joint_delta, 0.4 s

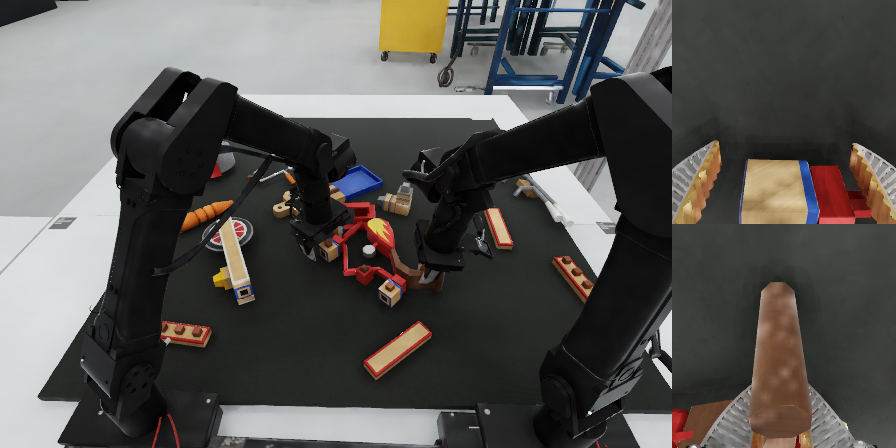R joints 26 96 55 -43 -7 113, 258 -141 55, 4 16 -99, -100 -4 -5, 14. L joints -33 122 86 -46 2 -80, 356 52 31, 9 -10 -99, 73 -67 13, 66. Camera -195 -3 566, 75 4 -66, 4 -100 -1

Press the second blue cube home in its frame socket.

R497499501503502502486 L494455534428492495500
